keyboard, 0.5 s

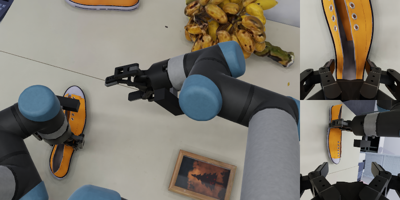R -73 723 365, -84 55 3, -55 -84 2, 85. L -245 905 284, -5 100 0, 98 5 -18, 60. Camera 941, 0 91 42, 100 0 0

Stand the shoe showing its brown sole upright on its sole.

R> f1 L> d1 x38
